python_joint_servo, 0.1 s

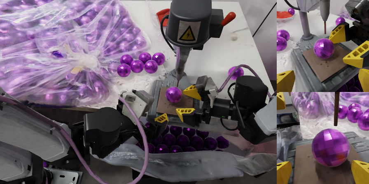R joints 21 108 20 68 -50 -15, 270 -73 58, 29 93 -23, 95 -31 -3, 75. L joints -67 86 13 58 -29 -7, 206 23 106, 77 -60 -23, -61 -79 -1, 79. Camera -77 1 550, 60 12 -79, 12 -99 -5
right.servo_j([0.360, 1.891, 0.342, 1.179, -0.874, -0.257])
right.gripper.move(0.075)
left.servo_j([-1.172, 1.507, 0.232, 1.013, -0.499, -0.121])
left.gripper.move(0.079)

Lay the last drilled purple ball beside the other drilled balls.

right.servo_j([0.415, 1.941, 0.410, 1.230, -0.784, -0.213])
left.gripper.move(0.080)
